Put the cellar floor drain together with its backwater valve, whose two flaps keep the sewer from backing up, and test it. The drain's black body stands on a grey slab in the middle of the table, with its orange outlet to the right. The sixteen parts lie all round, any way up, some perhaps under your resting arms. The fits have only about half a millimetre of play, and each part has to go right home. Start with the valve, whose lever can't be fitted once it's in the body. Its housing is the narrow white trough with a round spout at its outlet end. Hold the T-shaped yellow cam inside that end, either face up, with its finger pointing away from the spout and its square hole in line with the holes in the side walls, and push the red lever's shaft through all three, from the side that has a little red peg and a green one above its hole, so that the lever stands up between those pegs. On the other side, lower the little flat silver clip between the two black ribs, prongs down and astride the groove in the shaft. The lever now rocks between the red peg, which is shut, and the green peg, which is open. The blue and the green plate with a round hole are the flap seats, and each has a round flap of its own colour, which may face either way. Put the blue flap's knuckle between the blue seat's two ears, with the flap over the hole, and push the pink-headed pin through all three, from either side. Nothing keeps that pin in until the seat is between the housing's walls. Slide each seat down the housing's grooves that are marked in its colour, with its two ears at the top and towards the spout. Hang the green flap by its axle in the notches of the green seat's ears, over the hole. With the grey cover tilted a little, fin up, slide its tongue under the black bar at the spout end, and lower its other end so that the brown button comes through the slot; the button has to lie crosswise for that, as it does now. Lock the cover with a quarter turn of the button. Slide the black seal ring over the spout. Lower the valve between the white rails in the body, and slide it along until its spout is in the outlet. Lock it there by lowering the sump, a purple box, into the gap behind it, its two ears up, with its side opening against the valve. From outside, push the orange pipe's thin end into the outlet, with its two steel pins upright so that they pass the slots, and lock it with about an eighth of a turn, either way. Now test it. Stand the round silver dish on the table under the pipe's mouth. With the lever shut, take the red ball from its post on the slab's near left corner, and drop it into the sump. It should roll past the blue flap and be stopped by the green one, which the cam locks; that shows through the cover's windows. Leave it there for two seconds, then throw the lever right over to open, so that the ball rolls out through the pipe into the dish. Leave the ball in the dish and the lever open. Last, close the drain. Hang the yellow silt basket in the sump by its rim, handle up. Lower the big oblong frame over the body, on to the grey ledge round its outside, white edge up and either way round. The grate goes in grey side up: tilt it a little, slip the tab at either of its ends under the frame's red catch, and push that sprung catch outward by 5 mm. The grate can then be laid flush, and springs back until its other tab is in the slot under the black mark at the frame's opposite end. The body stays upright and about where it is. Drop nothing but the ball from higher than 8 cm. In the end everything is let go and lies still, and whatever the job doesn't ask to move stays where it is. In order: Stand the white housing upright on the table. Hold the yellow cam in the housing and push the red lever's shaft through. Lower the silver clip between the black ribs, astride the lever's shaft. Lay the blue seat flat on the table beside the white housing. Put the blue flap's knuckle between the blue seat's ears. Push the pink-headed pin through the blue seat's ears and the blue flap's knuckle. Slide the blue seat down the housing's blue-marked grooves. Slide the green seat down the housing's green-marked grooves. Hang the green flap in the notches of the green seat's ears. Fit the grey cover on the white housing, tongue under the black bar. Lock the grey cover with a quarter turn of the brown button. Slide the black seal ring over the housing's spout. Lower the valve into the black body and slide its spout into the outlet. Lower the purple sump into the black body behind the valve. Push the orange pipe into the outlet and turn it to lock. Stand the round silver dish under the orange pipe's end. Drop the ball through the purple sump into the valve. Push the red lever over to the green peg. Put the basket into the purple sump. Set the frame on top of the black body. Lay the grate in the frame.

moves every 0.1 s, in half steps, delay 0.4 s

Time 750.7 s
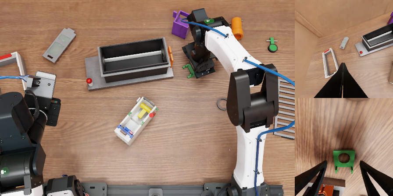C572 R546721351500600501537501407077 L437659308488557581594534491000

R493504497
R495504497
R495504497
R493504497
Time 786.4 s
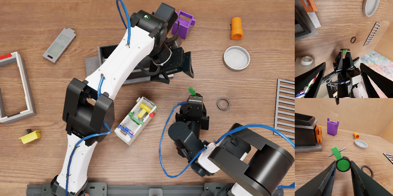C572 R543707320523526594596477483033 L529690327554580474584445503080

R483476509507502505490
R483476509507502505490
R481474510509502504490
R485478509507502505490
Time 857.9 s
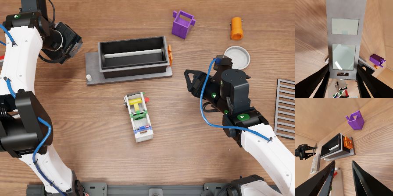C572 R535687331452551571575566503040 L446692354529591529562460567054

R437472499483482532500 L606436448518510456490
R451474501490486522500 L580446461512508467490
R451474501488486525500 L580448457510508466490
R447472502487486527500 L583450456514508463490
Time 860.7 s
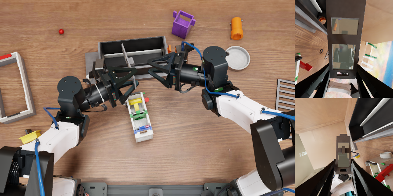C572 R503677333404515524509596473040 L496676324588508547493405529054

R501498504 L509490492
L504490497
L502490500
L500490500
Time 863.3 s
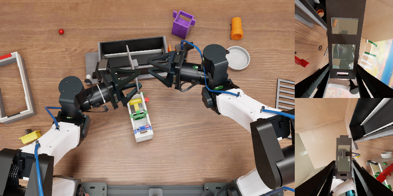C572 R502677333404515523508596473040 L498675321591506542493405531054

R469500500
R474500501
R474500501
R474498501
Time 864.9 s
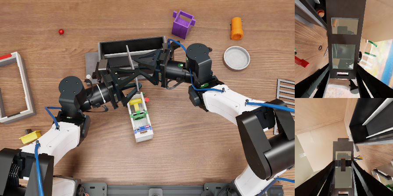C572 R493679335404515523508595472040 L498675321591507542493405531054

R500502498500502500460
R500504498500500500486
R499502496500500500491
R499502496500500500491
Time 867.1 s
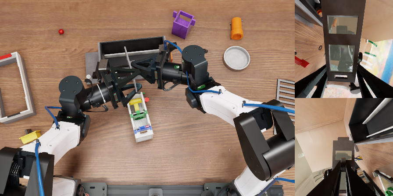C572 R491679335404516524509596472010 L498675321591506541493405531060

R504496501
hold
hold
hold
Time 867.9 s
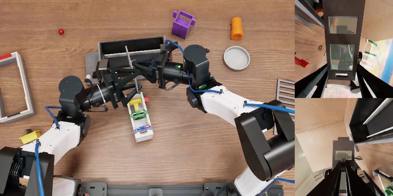C572 R491679335404516524509596472010 L498675321591506541493405530060

L446492496504490499500
L434486484506490501500
L454492472511502504500
R498504500 L480500467513512506500
R498504500 L496508468523518512500
R500504500 L497508472533516516500
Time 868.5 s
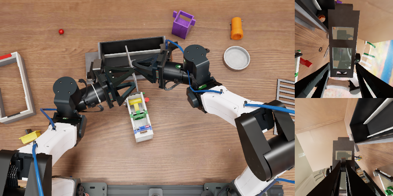C572 R491678335404516524509596473010 L493674322589506546491405530060

R500504500 L494504477544514518500
R500504500 L492504479548512520500
R500504500 L490506481551510521500
R500504500 L490510481553510521500
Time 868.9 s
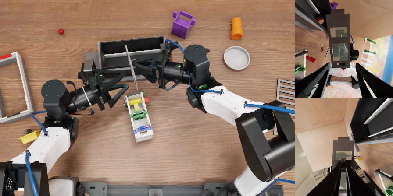C572 R491678335404515524509596473010 L489673320590505544494403523060

R500504498503496485491 L488512480553510521500
R501502494509494470491 L486516478553510521500
R499478492524488465491 L486518478553510521500
R491442498544484465491 L485522476555510520500
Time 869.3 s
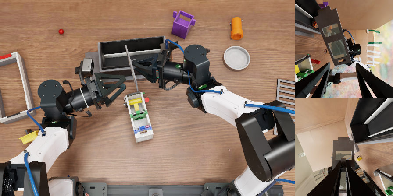C572 R491678335404515524509596473010 L488672318592503539504400500060

R490446490548482463491 L485526476555510520500
R489456484548482461491 L485530476555510520500
R487462476548480461491 L483532477555510520500
R489466474545480459491 L483538477555510520500
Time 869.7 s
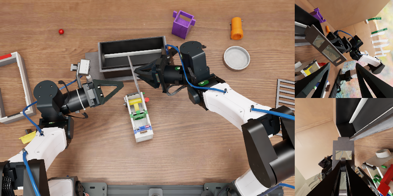C572 R494685331408535518527589463010 L485673315594503535514406469060

R491470471543480458491 L485542476557510520500
R491472471543482458491 L485544476561510519500
R493476471541482458491 L486550478562510519500
R497480470539484456491 L486554478565510521500
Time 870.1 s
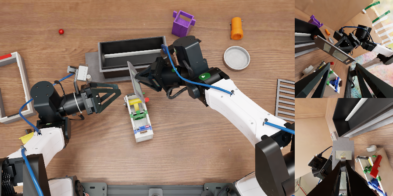C572 R495683325417554514550583476010 L483677313595503532521419445060

R497484470537484457491 L488556480567510520500
R497488472537484457491 L486550490580510524500
R497490474535484457491 L486552501588510525500
R500494476534486455491 L487558504594512525500
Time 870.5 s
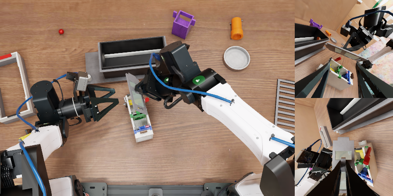C572 R495683317429569512569572489010 L481683311596505529525434429060

R499494484531488460491 L489560506592512524500
R499494492530490464491 L489556508588510523500
R498494500525492471491 L490548510579508520500
R495496505520494478491 L491528508559504513500
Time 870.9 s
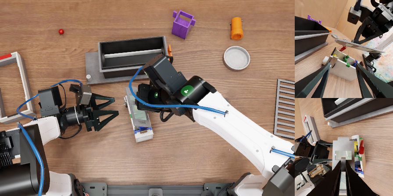C572 R496686307449585513586550505010 L479697307596509525526451417060

R495506505520492474491 L493514507540502509500
R494514501517492470491 L495504505523500506500
R493518497517490468491 L495500505513500502500
R492508503514494477491 L495500505
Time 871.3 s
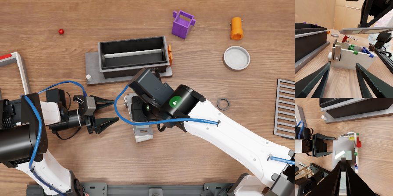C572 R497687302464591519593534515010 L479708307597509523524483404060

R492504510515494481491 L495500505
R490504512515494483491 L495498505
R489510508512492479491 L495496505
R491514506512492477491 L497498505
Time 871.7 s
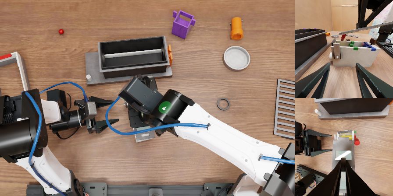C572 R497690300475594522596521519010 L479709307597510523523496403060

R491512508512492477491 L498498502
R491506508513494483491
R490500510510496490491
R490496510509498494491
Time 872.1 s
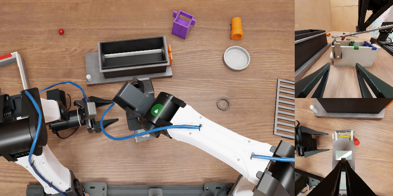C572 R498692300484595525597511522010 L478709307597510523523498403060

R490496510507498495491
R489496508507498495491
R489496508507496495491
R491498506506498497491
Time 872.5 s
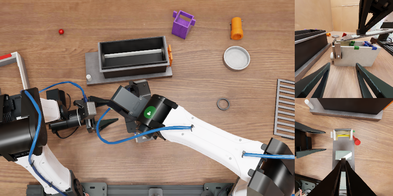C572 R498694300489596527597504524010 L478709307597510523523498403060

R494498503
R496498501
hold
hold
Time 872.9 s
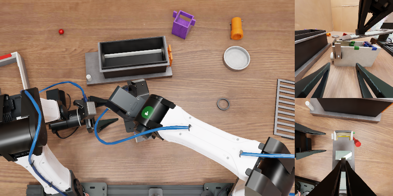C572 R497694301491595529597502525010 L478709307597509523523497403060

hold
hold
R500506498
R498512498
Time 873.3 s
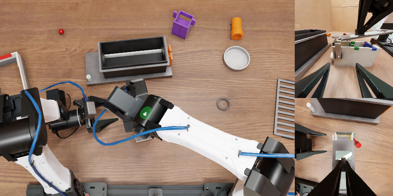C572 R497694301491595531597501525010 L478709307597509523523497403060

R498516502
R499520504500500498491
R503520508
R504518511
R506514511
R505514507
R505514505
R505514505
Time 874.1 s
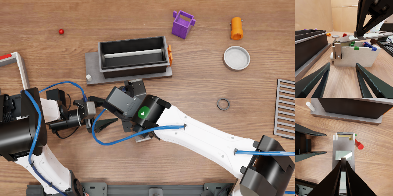C572 R496695302491595531597501526010 L478709307597509523523497403060

R507514505
R507514503
R509512502
R508512501
R508512501
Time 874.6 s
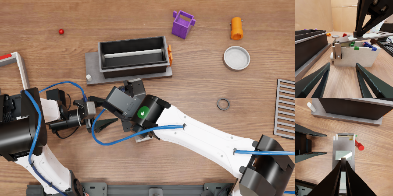C572 R495695302491594532596501527010 L478709307597509523523497403060

R508512497
R508512497
R507512495
R507510495
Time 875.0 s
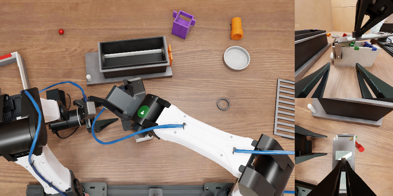C572 R495695303490594532596501527010 L478709307597509523523497403060

R508504499
R508496501
R508494497
R505490493
R505490485
R507490480
R506490477
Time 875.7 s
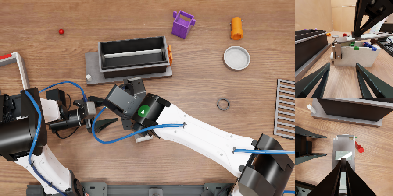C572 R495695303490594532596501526010 L478709307597509523523497403060

R508490478
R509490480
R507492480
R507490480
R507492480
R507492480
R504492487
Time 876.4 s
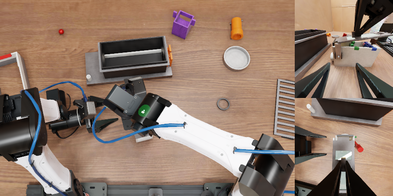C572 R495695303490594532597501526010 L478709307597509523523497403060

R499492492
R489482504505500507491
R489480506505500507491
R491482506505500505491
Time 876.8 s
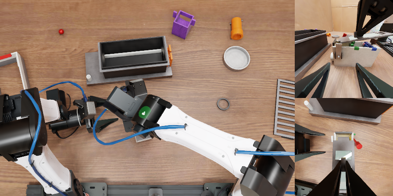C572 R497696301493595530597499526010 L478709307597509523523497403060

R491482506505500505491
R491486506503500506491
R493488507
R493490507
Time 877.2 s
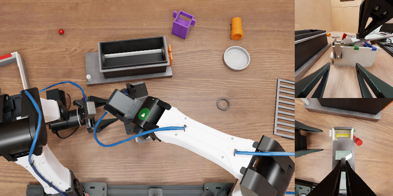C572 R498696300494596529597498526010 L478709307597509523523497403060

R495492505
R495494505
R497494505
R499496504
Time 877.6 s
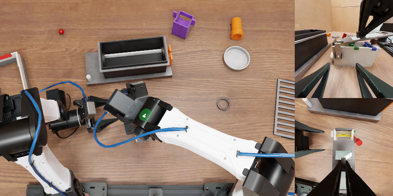C572 R497695300493595530597499526010 L478709307597509523523497403060

hold
hold
hold
R499504504502502500491
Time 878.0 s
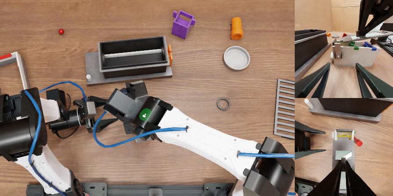C572 R497695300492595530597500526010 L478709307597509523523497403060

R499506508
R502510510
R504514511500504498491
R504518513
R505520517
R506522513499502494491
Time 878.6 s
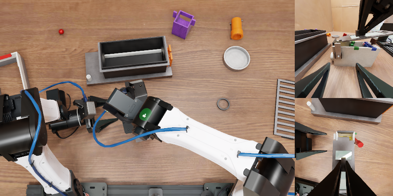C572 R496694300491595531597501526010 L478709307597509523523497403060

R506522509499502494491
R507524507497502492491
R509524506497502492491
R509524506497502492491
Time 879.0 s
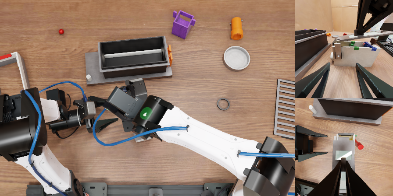C572 R495694302489594532597503525010 L478709307597509523523497403060

R509524504497502492491
R507520503497500492491
R506514501
R504510501
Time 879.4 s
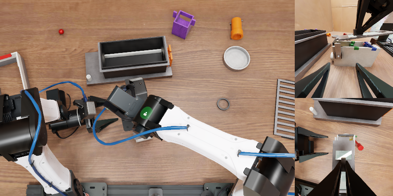C572 R495694302488594533597503525010 L478709307597509523523497403060

R506510499
R506510499
R506510497
R506510497
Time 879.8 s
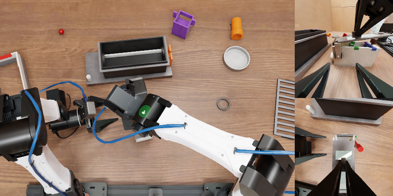C572 R496695303490594532597502524010 L478709307597509523523497403060

R506510497
R506510497
R504508497
R504502499
R504494501
R503492495
R502490489
R502490487
R501490484
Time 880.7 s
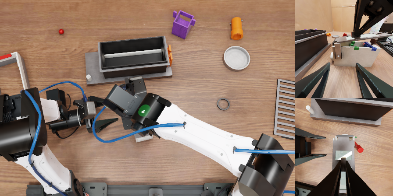C572 R496695304491594532597501524010 L478709307597509523523497403060

R502490477
R502490475
R504492477
R500490480
